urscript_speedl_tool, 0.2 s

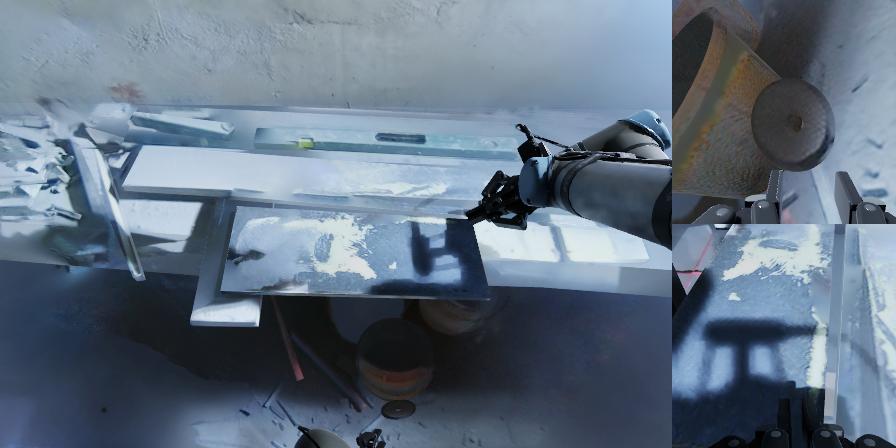R 259 680 441, -76 64 -8, -9 1 100, 11. L 95 1363 96, 48 57 67, 28 62 -73, 39. Camera 1477, -2 85 53, 100 3 0

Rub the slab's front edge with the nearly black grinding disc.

speedl(in_tool([0.000, 0.000, 0.000, 0.00, 0.00, 0.00]), a=5) # right
rq_move(223) # right
speedl(in_tool([-0.009, 0.024, 0.013, -0.01, 0.06, -0.03]), a=5) # left
rq_move(143) # left
